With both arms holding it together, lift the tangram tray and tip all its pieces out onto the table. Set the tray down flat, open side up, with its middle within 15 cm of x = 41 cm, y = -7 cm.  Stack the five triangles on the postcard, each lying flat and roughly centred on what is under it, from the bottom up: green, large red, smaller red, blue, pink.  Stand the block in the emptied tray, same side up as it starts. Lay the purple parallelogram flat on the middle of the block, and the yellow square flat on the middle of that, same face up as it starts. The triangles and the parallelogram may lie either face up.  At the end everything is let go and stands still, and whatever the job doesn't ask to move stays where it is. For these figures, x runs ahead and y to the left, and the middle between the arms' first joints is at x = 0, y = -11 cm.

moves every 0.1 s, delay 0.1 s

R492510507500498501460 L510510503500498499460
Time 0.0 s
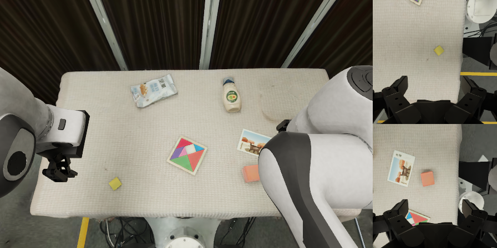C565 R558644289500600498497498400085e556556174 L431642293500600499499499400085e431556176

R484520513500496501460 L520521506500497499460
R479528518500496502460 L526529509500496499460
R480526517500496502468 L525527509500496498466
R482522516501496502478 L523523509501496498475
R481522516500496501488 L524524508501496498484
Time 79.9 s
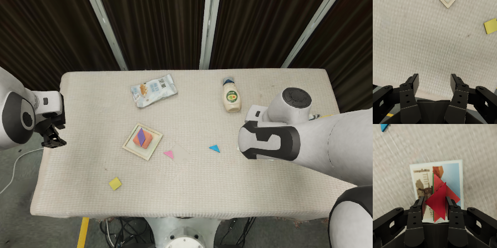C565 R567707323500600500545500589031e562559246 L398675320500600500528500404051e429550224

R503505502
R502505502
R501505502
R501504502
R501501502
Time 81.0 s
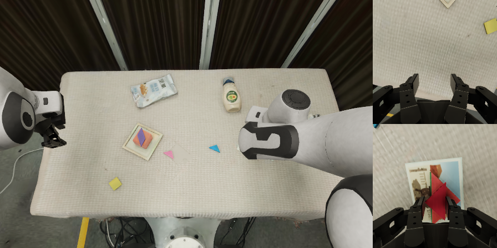C565 R568709324500600500546500589037e562559247 L398675320500600500528500404051e429550224

R492475500500499500506
R481473498
R473482496
R467494496
R468496497
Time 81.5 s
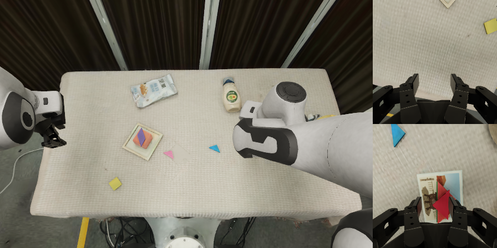C565 R558700323500600500545500589043e559556241 L398675320500600500528500404051e429550224

R469496497500499500500
R468498497
R468500497
R469500498
R483501499
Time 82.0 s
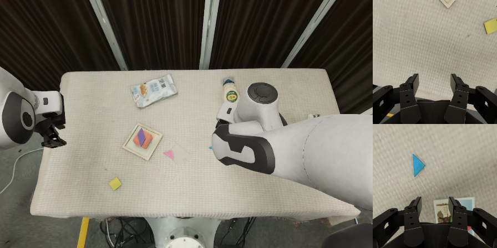C565 R541699322500600500544500590043e555556241 L398675320500600500528500404051e429550224

R485502500500499500500
R485503499
R479503499
R487502500
R493503501
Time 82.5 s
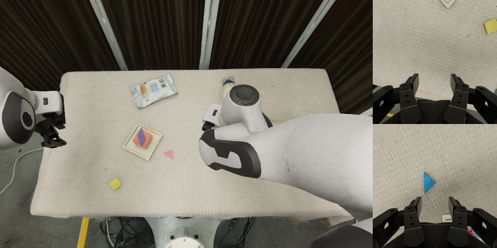C565 R533700322500600500543500590043e553556242 L398675320500600500528500404051e429550224

R494504501
R490504499
R491503499
R493503500
R493504501
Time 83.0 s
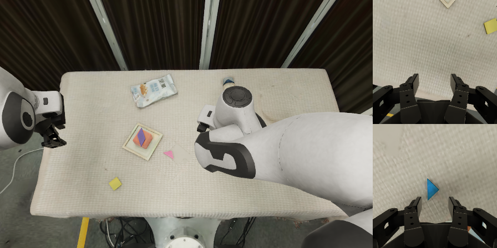C565 R530702321500600500543500590043e552557244 L398675320500600500528500404051e429550224

R492504501
R494502500
R497500500
hold
hold
